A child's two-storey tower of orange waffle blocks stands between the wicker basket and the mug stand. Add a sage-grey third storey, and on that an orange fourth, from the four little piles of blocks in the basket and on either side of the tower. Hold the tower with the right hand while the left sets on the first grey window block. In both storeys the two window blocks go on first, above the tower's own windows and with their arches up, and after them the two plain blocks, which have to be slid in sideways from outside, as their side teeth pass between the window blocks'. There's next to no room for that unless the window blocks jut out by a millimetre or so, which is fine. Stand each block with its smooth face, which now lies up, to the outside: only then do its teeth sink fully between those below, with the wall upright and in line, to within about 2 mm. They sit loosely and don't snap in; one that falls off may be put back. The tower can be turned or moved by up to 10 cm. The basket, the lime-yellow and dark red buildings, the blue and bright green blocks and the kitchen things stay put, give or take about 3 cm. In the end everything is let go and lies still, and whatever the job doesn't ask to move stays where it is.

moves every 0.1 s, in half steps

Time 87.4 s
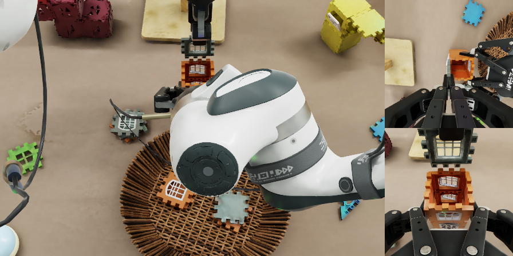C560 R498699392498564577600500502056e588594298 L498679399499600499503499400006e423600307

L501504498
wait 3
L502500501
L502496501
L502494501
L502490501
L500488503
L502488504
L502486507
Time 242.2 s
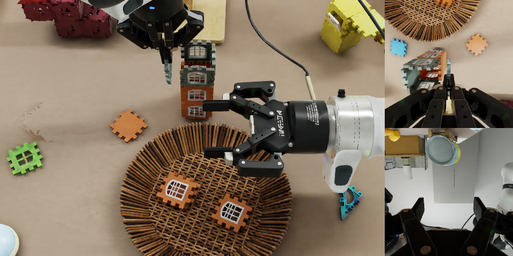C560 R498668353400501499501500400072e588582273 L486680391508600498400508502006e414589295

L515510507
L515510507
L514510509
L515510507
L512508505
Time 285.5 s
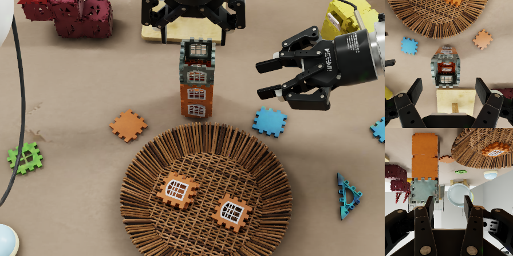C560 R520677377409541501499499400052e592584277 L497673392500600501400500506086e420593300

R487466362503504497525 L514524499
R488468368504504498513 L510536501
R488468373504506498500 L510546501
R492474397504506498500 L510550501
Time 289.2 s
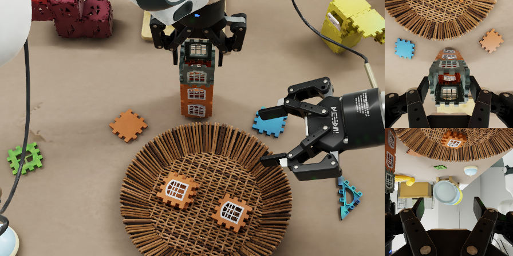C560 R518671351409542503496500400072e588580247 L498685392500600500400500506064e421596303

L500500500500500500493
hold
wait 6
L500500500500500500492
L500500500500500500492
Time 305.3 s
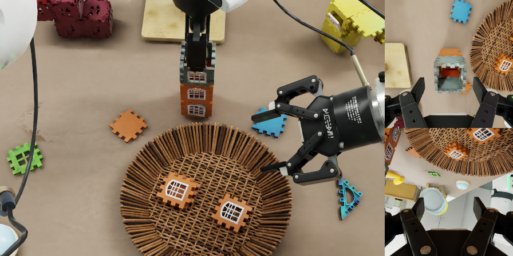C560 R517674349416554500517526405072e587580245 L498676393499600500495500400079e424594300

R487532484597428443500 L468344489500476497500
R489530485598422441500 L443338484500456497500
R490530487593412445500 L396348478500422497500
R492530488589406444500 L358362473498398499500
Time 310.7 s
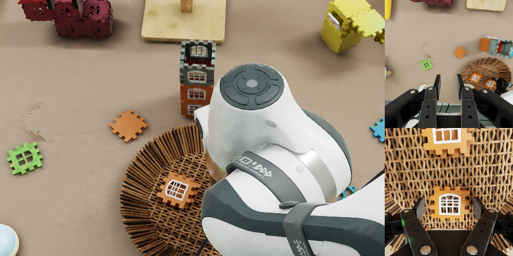C560 R511713339499600499542501591064e580582268 L454641384500600500600500501030e406581274

R504498498501502498460
R503496500501500498460
R503496500501500498460
R503496500501500498460
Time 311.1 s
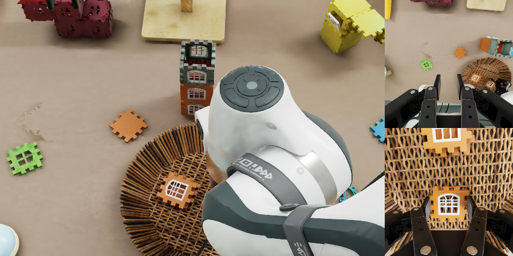C560 R511713339500600500542500591054e580582267 L454641384500600500600500501030e406581274

R503496500501500498460
hold
hold
hold
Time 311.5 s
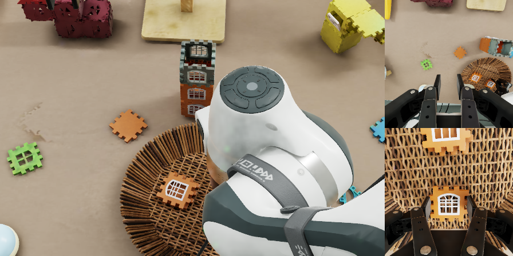C560 R512712339500600500542500591054e580582266 L454641384500600500600500501030e406581274

hold
R498492499 L506500492
R498482499 L514500483
R498450499499498502490 L535500461
R497422497499498504490 L553500440
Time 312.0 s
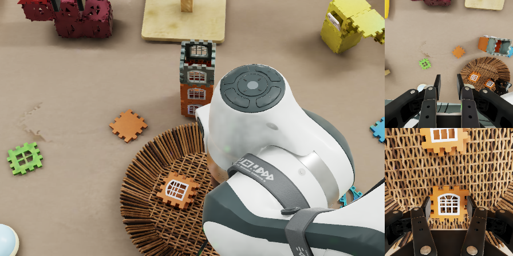C560 R512710340500600502542499591054e580582264 L457641383500600500600500501030e407581273

R484394500496492520490 L570500413
R474376507496486536490 L580500395
R459380515500478562490 L582502383
R446392520502472582490 L581502378
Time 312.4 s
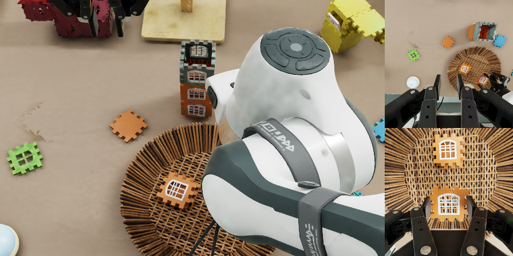C560 R507694342480598501538507592054e582580253 L471641370500600500600500501030e407580269

R439414520506470593490 L571504387
R456446518509476573490 L541504420
R455460523514478574490 L535506430
R463476519512484554490 L516506456
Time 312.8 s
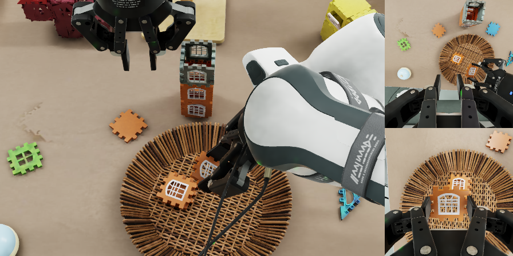C560 R500684344444583499523516596054e585580249 L481641358499600500600501501030e407580264

R451466524516484568490 L512506463
R442460529519482581490 L511506468
R450468526515484570490 L506506474
R448464535518484578490 L501506480
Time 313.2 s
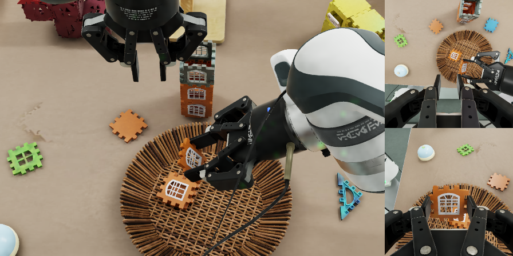C560 R494678346419559500510515598054e587580253 L483641355499600500600501501030e407580263

R440456541524486587490 L496508486
R433450543527488596490 L493524489
R438454552528494594490 L493540489
R454468552524498575490 L495564491
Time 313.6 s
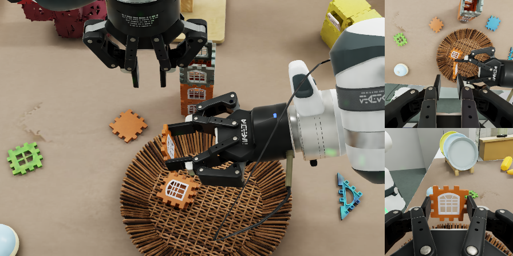C560 R486670347402520497499507600054e586581264 L483644354498600499600502501030e407580263

R464478553519502558490 L495584493
R477488549515502536490 L497584495
R487490541510504522490 L495578493
R493492536507504514490 L498552493
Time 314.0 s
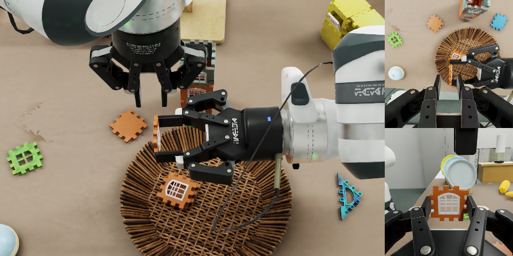C560 R482669350400504497497502600054e584583274 L483655354498600498600502501030e407580263

R497490531507504511490 L498532493
R500492528506506508490 L498514496
R500496528506506508490 L498506496
R501500524505504507490 L498504496
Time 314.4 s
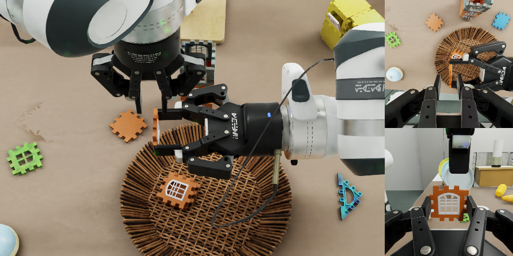C560 R482668352400502498498500600054e584583275 L483657354498600498600502501030e407580263

R499504517 L498504496
R498504509 L497504495
R497502503 L497502495
L497500497
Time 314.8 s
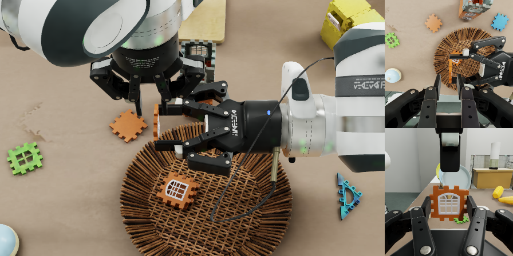C560 R482669354400500499499499600054e584584278 L483658353500600500600500502030e407579261

R500496497
R500496497
R501498496
R501498496
R501498496
R501498496 L500508503
R501498496 L502518504
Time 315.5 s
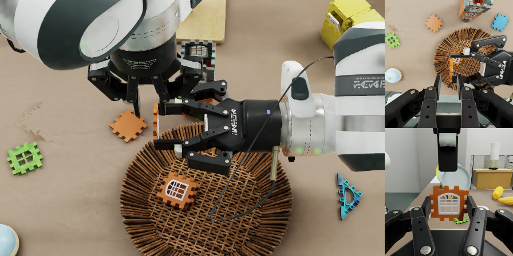C560 R482669354400499499499499600054e584584278 L482658353500600501600500502030e406579260

R501498496 L502532504
R501498496 L502544504
R501498496 L503546503
R501500496 L503544503
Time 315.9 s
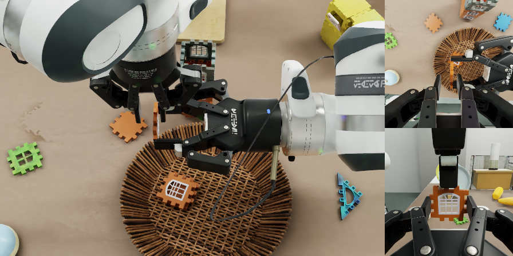C560 R482668354400499499499499600054e584584277 L482663353500600501600500502030e406579261

R501502496 L503534503
R501502496 L503524503
R501504496 L503514503
R500502497 L503506503
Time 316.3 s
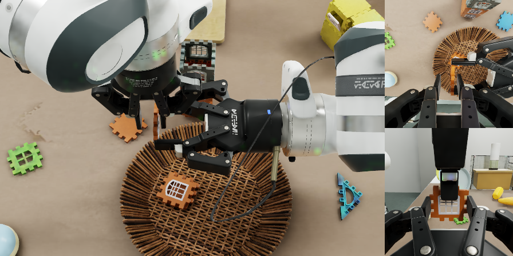C560 R482668354400499499499499600054e584584277 L482667353500600501600500502030e407579261

L505504504
L505502504
L503502503
L503502503
L503500503499502502470
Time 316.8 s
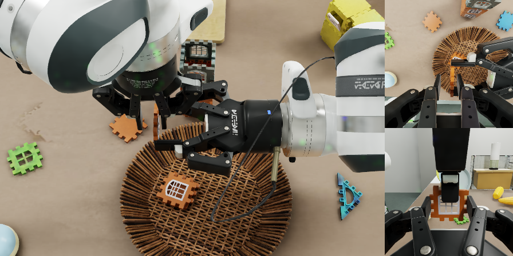C560 R482668353400499499499499600054e584584277 L482667353500600500600500502029e407579262

L503500503500502500470
L503498503500502500472
L499498504499502502488
L496496505499500502494
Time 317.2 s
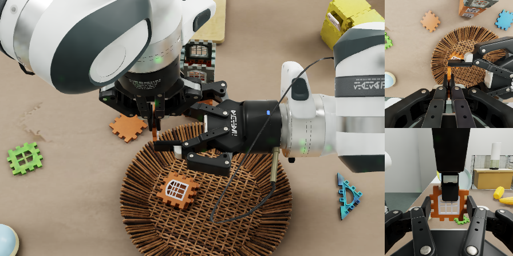C560 R482668353400500499499499600054e584584277 L483667353500600500600500501006e407579262

L496496505499500502494
L495496503499500502494
L495496503
L493496502
L493496502
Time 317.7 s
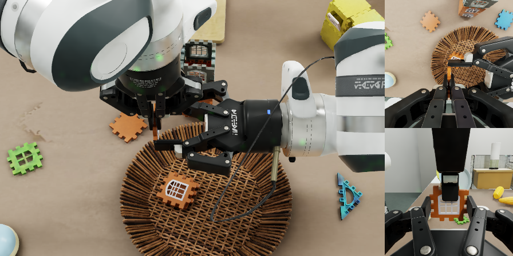C560 R482668353400500499499500600054e584584277 L483667353500600500600500501006e407580262

L493498502
R500504500500500500518 L493498502
R500504500500500500518 L493500502
R501506498500500500518 L493500502
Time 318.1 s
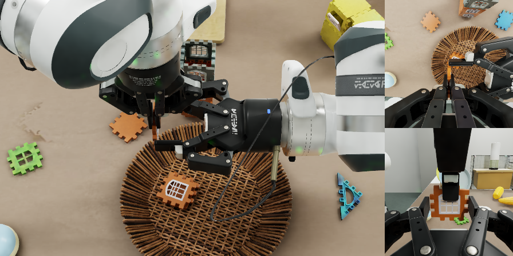C560 R482668354400500499499499600064e584584277 L483667354500600500600500501006e407580263

R501506498500500500514 L494500501
L502502494
L506502490
L508502491
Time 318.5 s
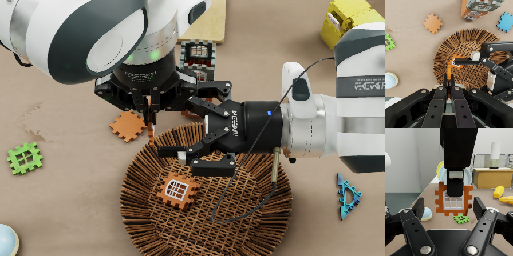C560 R482668353400500499499500600072e584584277 L482667355500600499600500501006e407580263

L508502491
L506502492
L502502494
L500502497
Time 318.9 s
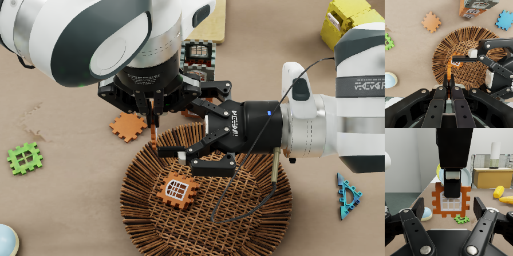C560 R482668353400500499499500600072e584584277 L483667354500600499600500500006e407580263

hold
R507500501
R514500502
R540500502
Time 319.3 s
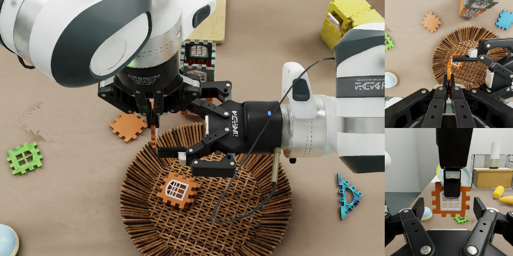C560 R483669353400500499499499600072e584584277 L483667354500600499600500500006e407580263

R563498503
R582494501
R591486497
R576482490
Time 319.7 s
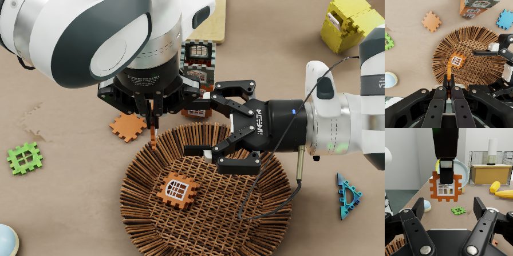C560 R493671355400502499499499600072e586584277 L483667353500600499600500500006e407580263

R557480488
R534478484
R518478484
R511478483
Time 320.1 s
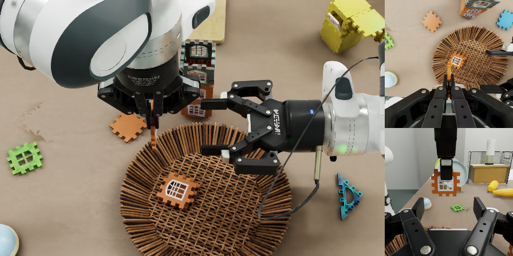C560 R497671355400502500500499600072e588583276 L483667353500600499600500501006e407580263

R510478485
R510480488
R511482491
R508488494
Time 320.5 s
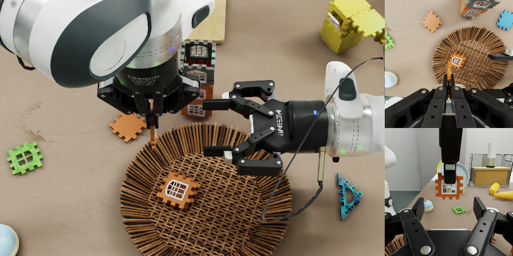C560 R498669354400500499499499600072e588583275 L483667354500600499600500501006e407580263

R505494497
hold
hold
hold
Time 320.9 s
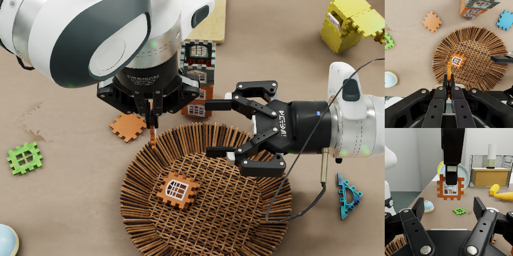C560 R499668353400500499499499600072e588583274 L482667353500600499600500501006e407580262

hold
hold
hold
hold
hold
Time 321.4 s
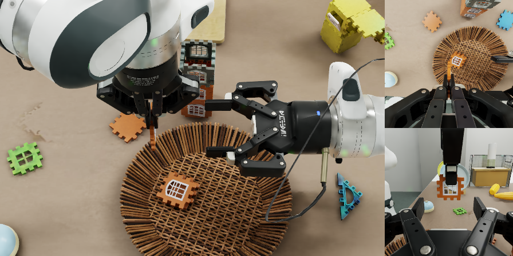C560 R499668353400500499499499600072e588583274 L482667353500600499600500501006e407580262

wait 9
L505496509500490500494
L507492519500480500494
L517484548500454500494
L527476574500430500494
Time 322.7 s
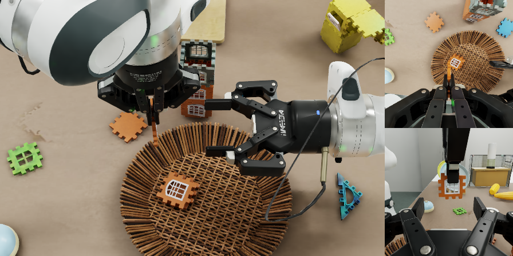C560 R499668353400500499499499600072e588583274 L483665356500600501599500515006e408580264

L538480607497404500494
L547490628494386501494
L552500640492376501494
L554506644489370501494
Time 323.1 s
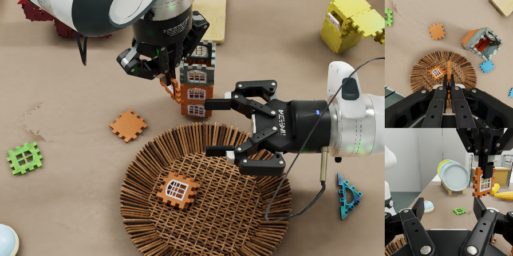C560 R499668354400500499499500600072e588583274 L488663371502600503576497565006e412582275

L553510643489372501494
L550510640489374501494
L546514627489394501494
L543516611489414504494
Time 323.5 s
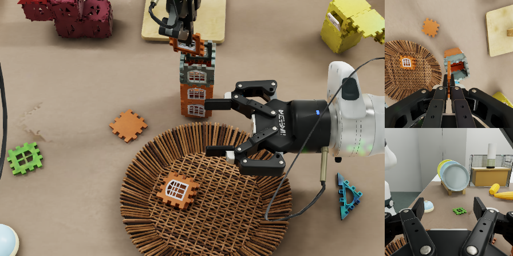C560 R499668354400500499499500600072e588583274 L494664390502600502526498596006e420589292

L535518589492444504494
L528516570492468504494
L518512547493484505494
L508508530493492505494
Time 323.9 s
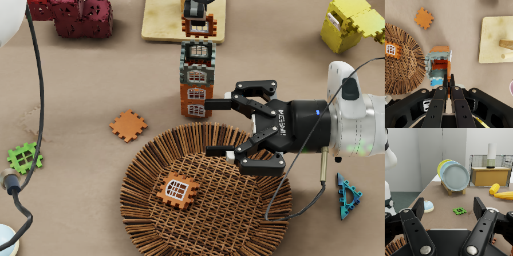C560 R499668354400500499499500600072e588583274 L499666399502600500509499600006e425596301

L500504518495494503494
L498502512495496503494
L494502508495496503494
L493502505495498503494
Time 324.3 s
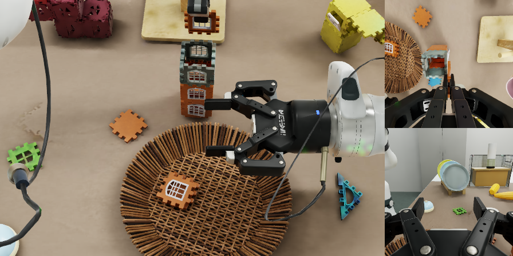C560 R499668354400500499499500600072e588583274 L499666400502600500508500600006e426597303

L493504505495498503494
L495504506
L498504506
L499502504
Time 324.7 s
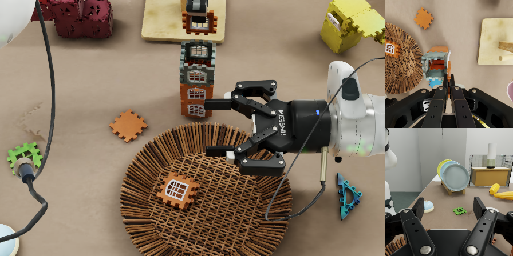C560 R499668354400500499499500600072e588583274 L499667400501600498507502600006e426599304

hold
hold
hold
hold
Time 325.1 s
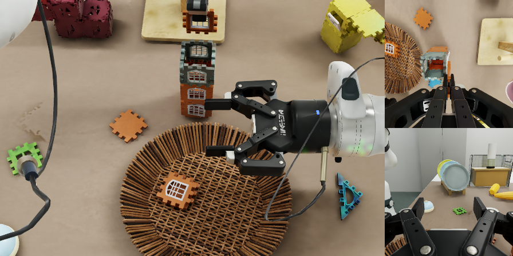C560 R499668354400500499499500600072e588583274 L499667401501600498507502600006e427599305

hold
hold
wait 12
L498502496
L500504497
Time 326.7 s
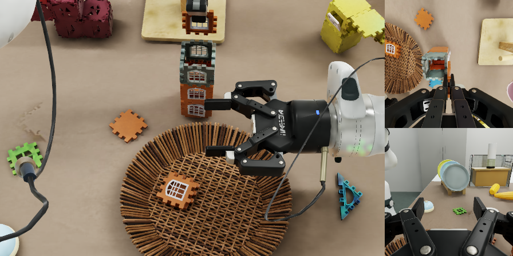C560 R499668354400500499499500600072e588583274 L499667400500600498507502600006e426599305

L500504497
L501504498
L503504500
L503504500
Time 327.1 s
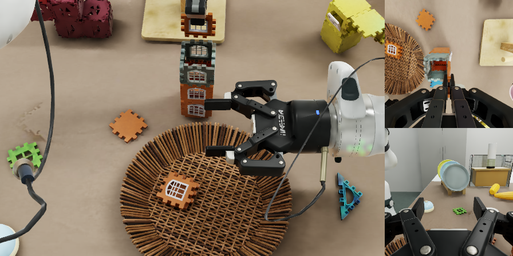C560 R499668354400500499499500600072e588583274 L498667399500600497507503600006e426598304

L504504501
L504504501
L505504504
L505504504
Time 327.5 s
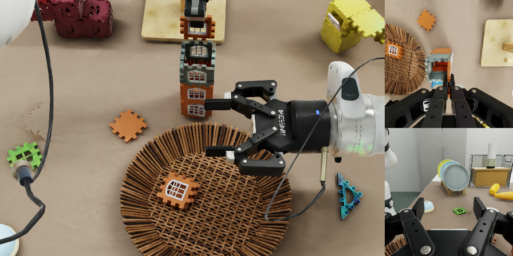C560 R499668354400500499499500600072e588583274 L498668398499600497508503600006e426598304

L506504505
L506504505
L508502506
L508502506
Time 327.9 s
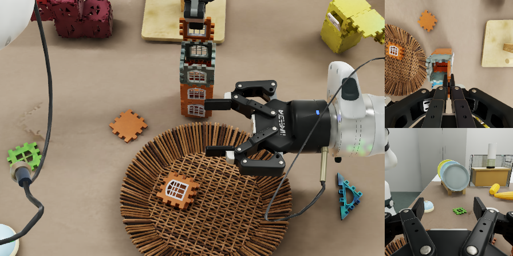C560 R499668354400500499499500600072e588583274 L498668398499600497508503600006e426598304

L508502509
L508502509
L506502508
L505502504
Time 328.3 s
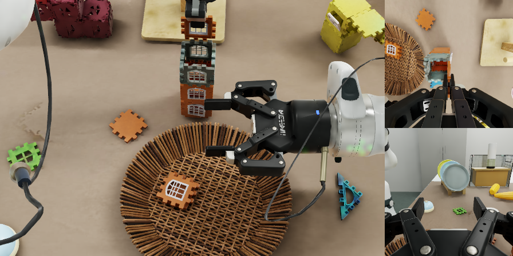C560 R499668354400500499499499600072e588583274 L498668399500600498507502600006e426598303

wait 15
L501502498
hold
L501504498
L501504498
L501504498
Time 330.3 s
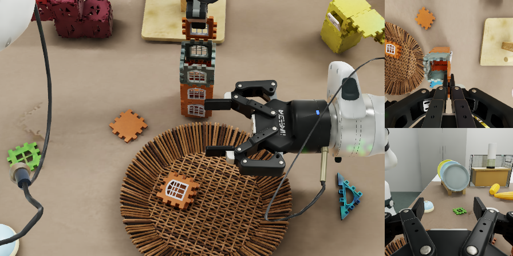C560 R499668354400500499499499600072e588583274 L499669399501600498507502600006e426598303

hold
hold
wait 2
L500502500
hold
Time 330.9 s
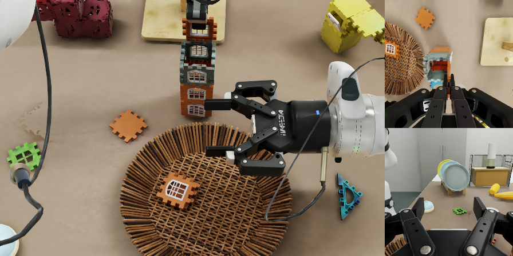C560 R499668353400500499499500600072e588583274 L499669399501600498507502600006e426598303

L500504500
hold
L500504500
L500504500
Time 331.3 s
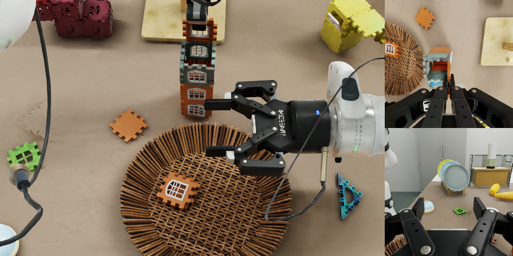C560 R499668353400500499499499600072e588583274 L499670399501600498507502600006e426598303

hold
hold
hold
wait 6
L500500500500500500514
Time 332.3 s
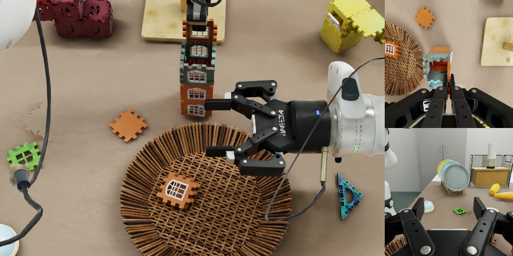C560 R499668353400500499499499600072e588583274 L499670399501600498507502600006e426598303

L500500500500500500512
L500500500500500500512
hold
hold
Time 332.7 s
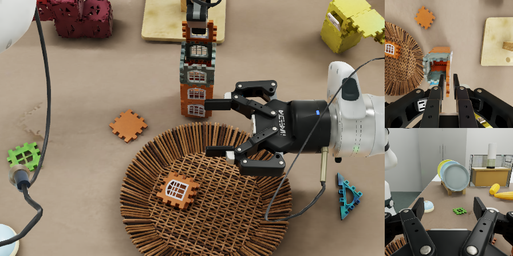C560 R499668353400500499499499600072e588583274 L499670399501600498507502600018e426598303

hold
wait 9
R507500501500500500512 L500500500500500500482
R514500502500500500512 L500500500500500500482
R534500503500500497512 L500500500500500500483
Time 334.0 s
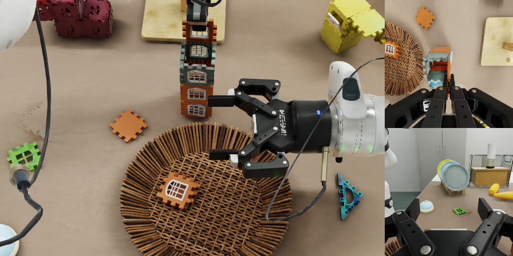C560 R499669354400500499499499600083e588583274 L499670399501600498507502600006e426598303

R554502504499500494500 L500500500500500500494
R573506519499502486500 L500500500500500500494
R582510532497504482500 L500500500500500500494
R564506530496502483500
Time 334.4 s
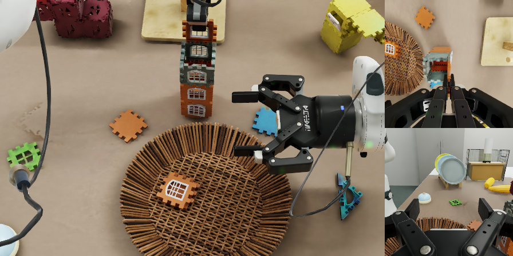C560 R509670357400505501501498600083e590582272 L499670399501600498507502600006e426598303

R548514545494504479500
R536522564495504475500
R524524565495502475500
R516528578495502475500
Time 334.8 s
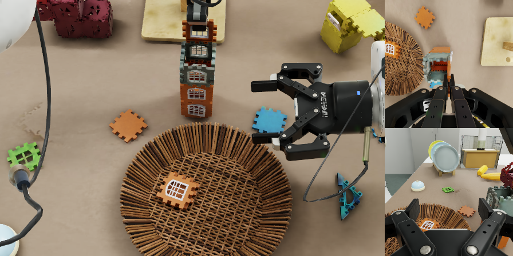C560 R515672363401517504504497600083e591582272 L499670399501600498507502600006e426598303

R508536590493502474500
R502538585492502475500
R494544591491502477500
R486548595492502478500
